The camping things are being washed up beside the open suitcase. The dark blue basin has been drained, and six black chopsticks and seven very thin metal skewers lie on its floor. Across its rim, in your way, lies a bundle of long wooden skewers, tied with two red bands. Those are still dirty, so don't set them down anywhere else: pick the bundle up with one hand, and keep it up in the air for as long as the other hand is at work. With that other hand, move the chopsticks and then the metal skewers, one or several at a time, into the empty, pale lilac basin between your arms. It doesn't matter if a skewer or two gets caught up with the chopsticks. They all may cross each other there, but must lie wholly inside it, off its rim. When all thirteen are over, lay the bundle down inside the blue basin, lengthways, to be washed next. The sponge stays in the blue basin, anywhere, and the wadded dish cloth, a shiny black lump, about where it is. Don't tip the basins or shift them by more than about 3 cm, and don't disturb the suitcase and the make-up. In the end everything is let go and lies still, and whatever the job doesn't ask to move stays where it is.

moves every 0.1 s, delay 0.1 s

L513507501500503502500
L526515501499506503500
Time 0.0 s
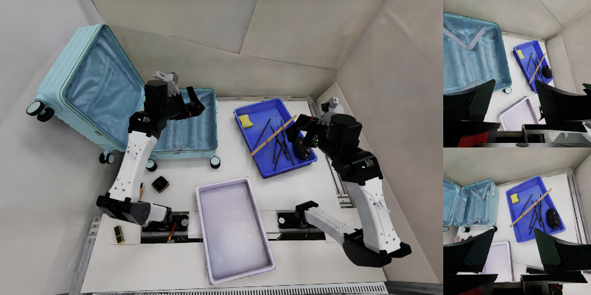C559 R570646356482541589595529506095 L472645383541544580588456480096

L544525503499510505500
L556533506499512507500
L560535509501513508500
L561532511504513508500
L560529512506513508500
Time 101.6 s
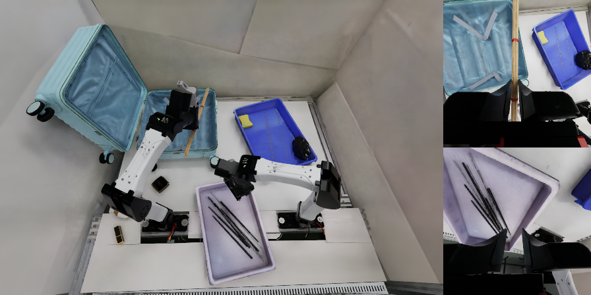C559 R523708316495600508586500551038 L473662381521563575598490481015

R544489561504504502507
R543489560504504502511
R542489561504504502507
R540488561504503503511
R537486563505503503507
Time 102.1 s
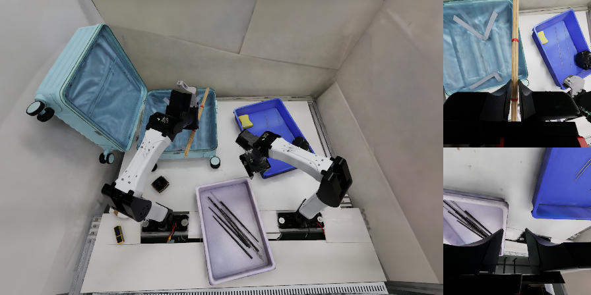C559 R540707340498599511593498537054 L473662381521563575598490481015

R534485566506503504511
R532486567506503504507
R533487567506504504511
R533487568506504505507
R533487568506504505511
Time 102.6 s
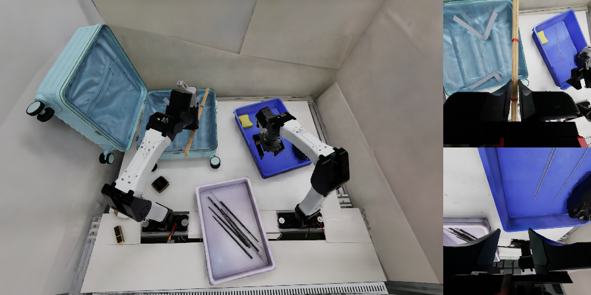C559 R556705364500599515597497523069 L473662381521563575598490481015

R533487567506505504507
R534486566506505504511
R535486564505505504507
R536486561504505503511
R536487559504506503507
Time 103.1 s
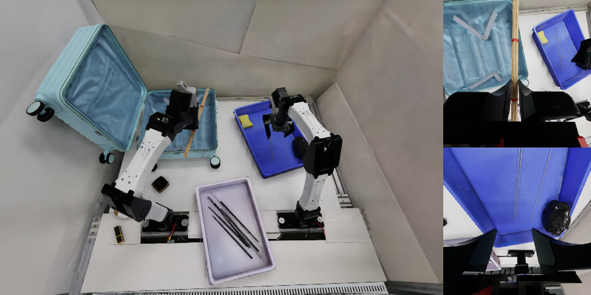C559 R569704389501598521599497511084 L473662381521563575598490481015

R531488548503505503509
R527489539502504503500
R516490519
R508490506
R502492494498497502500
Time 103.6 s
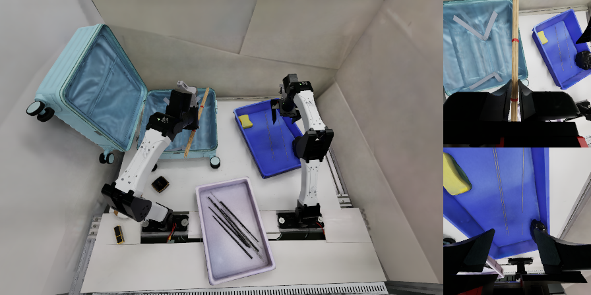C559 R581702411503596527600497499094 L473662381521563575598490481015

R499490496500496503500
R499489501502497503500
R499490502503497503500
R500491503503497502500
R501495502
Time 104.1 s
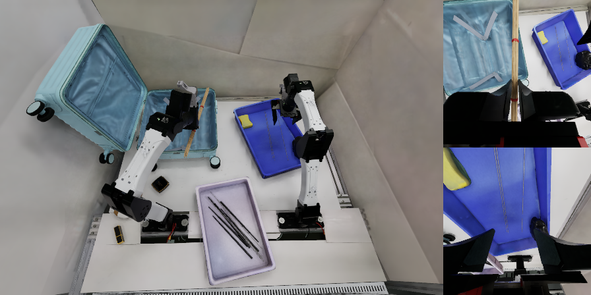C559 R581702409501597524600498501094 L473662381521563575598490481015

R502495502
R502495501
R501496501
R500497501
R500497501
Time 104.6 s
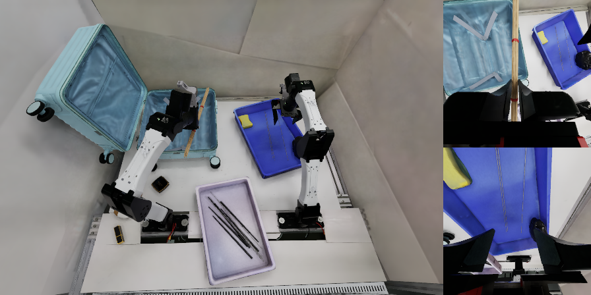C559 R582701410500597525600499503094 L473662381521563575598490481015

R500497501
R500497501
R500497501
R500497501
R500497501
R500497501
R500497500
R500497500
R499511503499501500500
R498525506496501500500
R497541508493500500500
R496555509490500500500
R495566510488500500500
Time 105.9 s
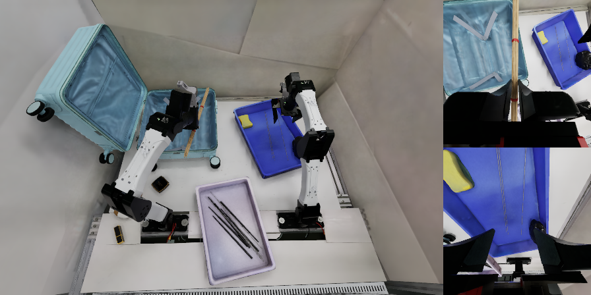C559 R582702411500596527600500503094 L473662381521563575598490481015

R495570509487500500500
R495563507489500500500
R494553506491500500500
R494541504494500500500
R494536503494500501500
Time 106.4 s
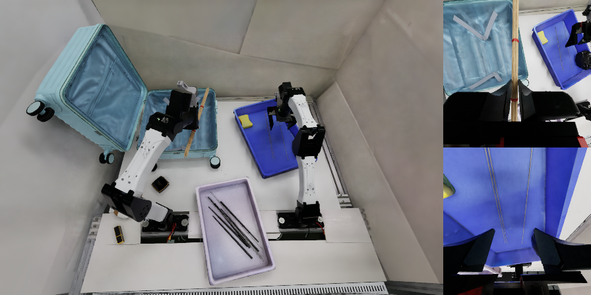C559 R582720414500599516600499503094 L473662381521563575598490481015

R495535500494501501500
R496536498493501501500
R495537496493500500500
R495536495492500500500
R495535493492500500500
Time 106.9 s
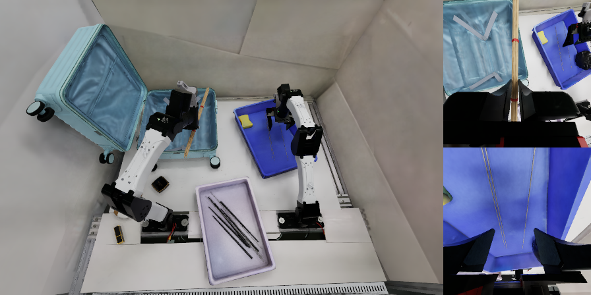C559 R581725417500599517600499503094 L473662381521563575598490481015

R496536492491501500500
R496535492491501500500
R496535491491501500500
R496533491492500500500
R495529492493500500500
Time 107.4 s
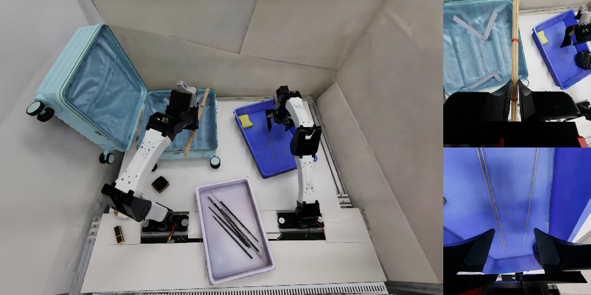C559 R581728417500599515600499503094 L473662381521563575598490481015

R496526492493500500500
R496524491493501500500
R496524491493501500500
R496524491493500500500
R497523491493501500500
R497519491494501500500
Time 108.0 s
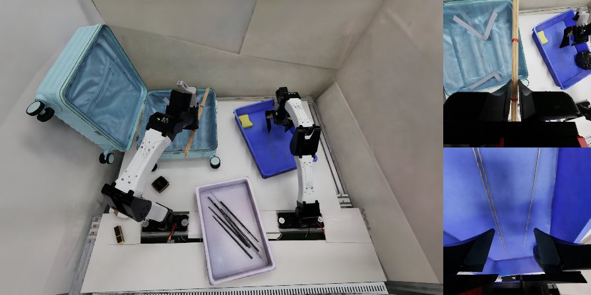C559 R581732416500599513600499503094 L473662381521563575598490481015

R497510494496501501500
R497501497
R497501497
R497501497
R497501497
R497501497
R497501497
R497501497
R497501497
R497501497
R497501497
R497501497498499500486
R497501497498499500486
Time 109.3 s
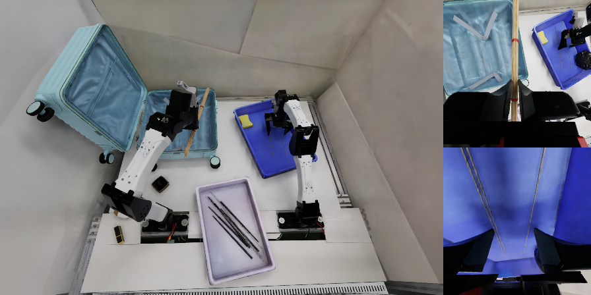C559 R581735415500600510600500502093 L473662381521563575598490481015

R498501498499498500476
R499501499500498500485
R500501499500498500476
R500501499499499500485
R500501498499498500476
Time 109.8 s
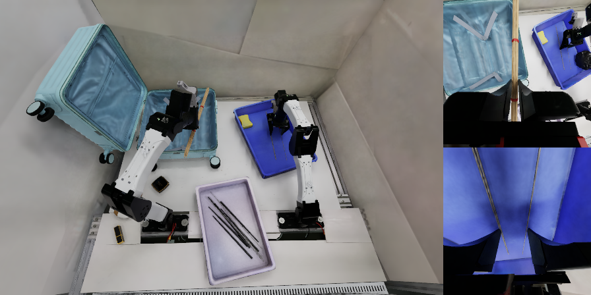C559 R581735415500600509600500502058 L473662381521563575598490481015

R500501499499498500485
R500501501500499500476
R500501501500499500485
R500501501500499500476
R499501501500499500485
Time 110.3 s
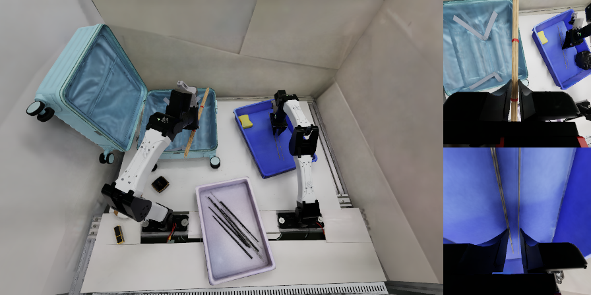C559 R581735415500600509600499503024 L473662381521563575598490481015

R499501501500499501478
R499501501500499501487
R498501500500499501494
R498501500500500501494
R498501500500500501494
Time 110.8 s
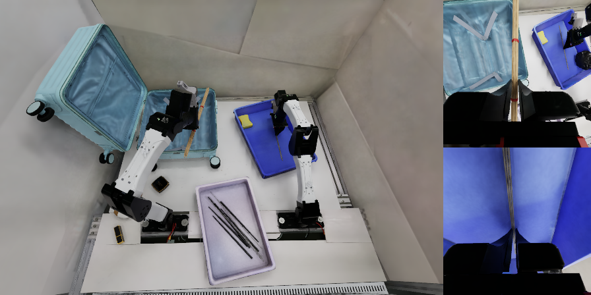C559 R581735415501600508600499504006 L473662381521563575598490481015

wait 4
R499489497
R500461487501498501494
R501427471502496501494
R503395455504494500494
R506398462506495498494
R508393462510495497494
R510420466507496497494
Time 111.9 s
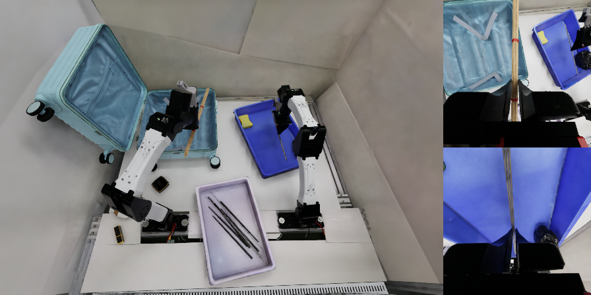C559 R579716406496600509600503508006 L473662381521563575598490481015

R510451470501498496494
R510470479500499496494
R510480487500500496494
R509481491502500496494
R509481493503500496494
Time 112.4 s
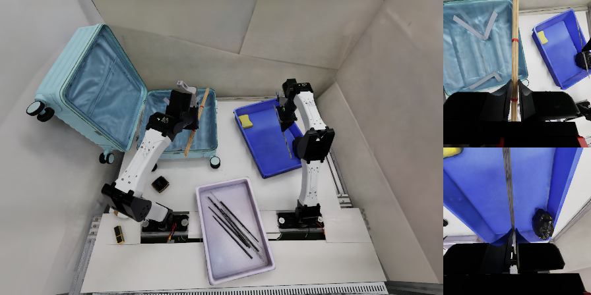C559 R580704400496599510599503510006 L473662381521563575598490481015

R509481494503500496494
R509482495503500496494
R508483496504500497494
R507487498503500497494
R505493500
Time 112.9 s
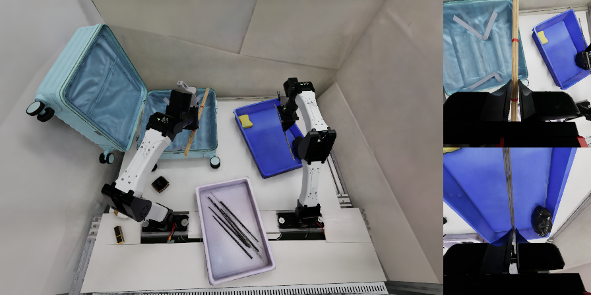C559 R580701398497599511599502511006 L473662381521563575598490481015

R503501502
R502505503
R501504504
R500504504
R499504504
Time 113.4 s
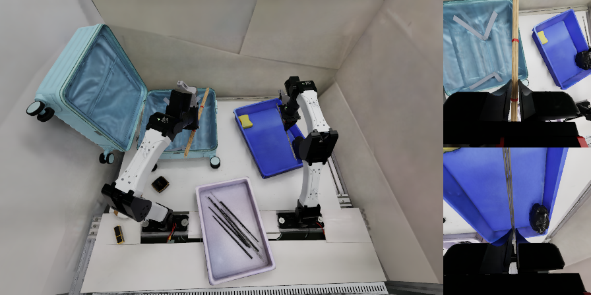C559 R581698397499599513599500511006 L473662381521563575598490481015

R499506503
R499506501
R499505500
R499502500
hold
